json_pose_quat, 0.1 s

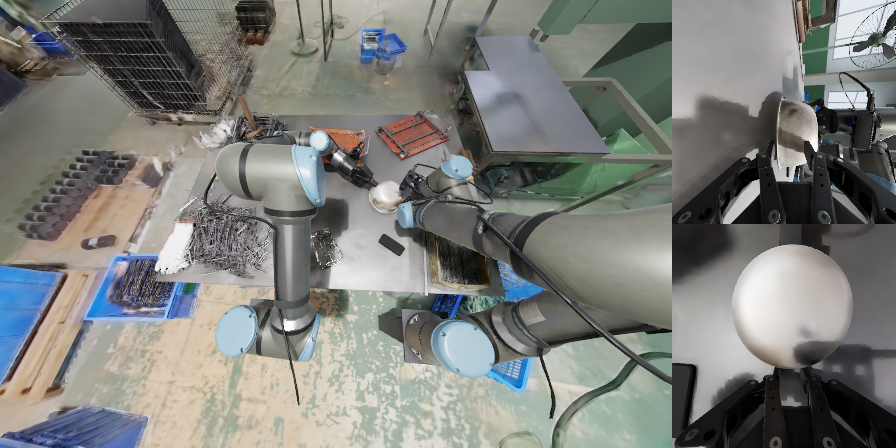R 495 -230 14, 14 25 -96, 87 -49 -1, 33. L 568 -98 52, -47 -81 -34, -17 -30 94, 48. Camera 66 6 753, 41 6 -91, 6 -100 -4
{"right": {"position": [0.495, -0.230, 0.014], "rotation": [0.076, -0.856, -0.497, -0.123], "gripper": 0.033}, "left": {"position": [0.568, -0.098, 0.052], "rotation": [0.554, 0.791, -0.213, -0.148], "gripper": 0.048}}

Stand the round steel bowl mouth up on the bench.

{"right": {"rotation": [0.076, -0.855, -0.497, -0.124], "gripper": 0.032}, "left": {"position": [0.566, -0.101, 0.052], "rotation": [0.561, 0.786, -0.211, -0.152]}}
